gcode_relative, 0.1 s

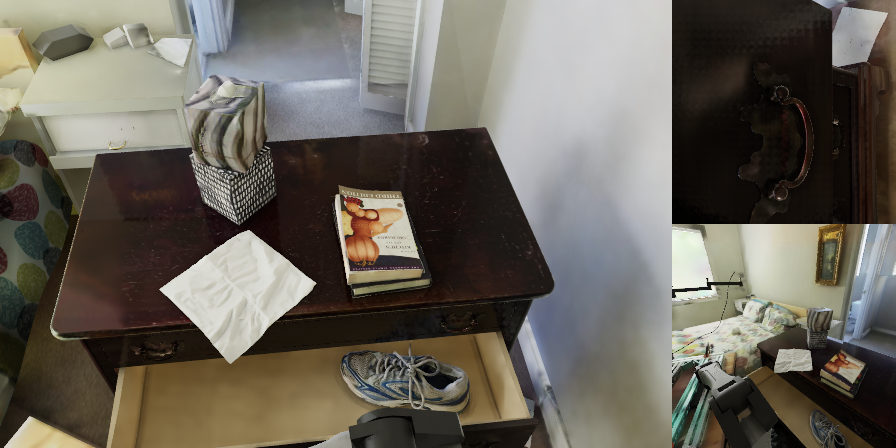R 319 -299 -211, 77 -4 -64, -61 -35 -71, 58. Camera -102 -276 860, 62 26 -74, 39 -92 0

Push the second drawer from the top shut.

G91 G1 X12.6 Y6.7 Z0.1 A0.3 B-0.7 C-0.2 S59.5
